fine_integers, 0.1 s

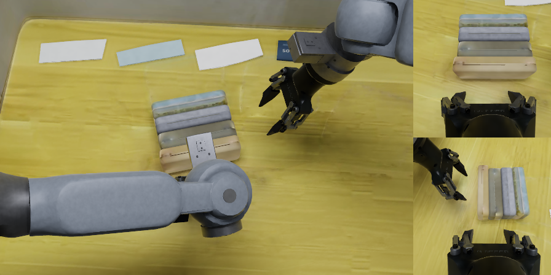R 483 -195 128, 3 43 -90, 100 -4 1, 59. L 427 -47 44, 41 -1 -91, -3 -100 0, 83. Camera 96 21 1005, 39 -10 -91, -25 -97 0
48259,-19463,12848,-20199,-19406,-4665,5926,42656,-4714,4420,30670,-402,6664,8347

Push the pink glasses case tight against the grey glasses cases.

48246,-19469,12833,-20205,-19402,-4650,6044,40538,-4134,6839,30602,-545,6578,8312
